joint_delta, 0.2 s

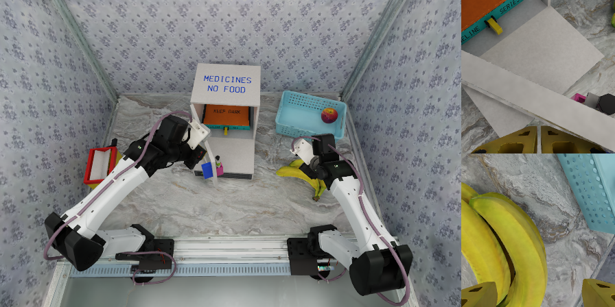R joints 9 58 49 -45 11 -42, 272 -299 178, 58 -12 -81, 57 -65 51, 51. L joints -36 71 70 -47 7 8, 269 95 259, 47 -48 -74, -70 -71 1, 0. Camera -161 -1 978, 50 0 -86, -1 -100 0

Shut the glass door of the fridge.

R409492502475425337499 L402590477727327339500
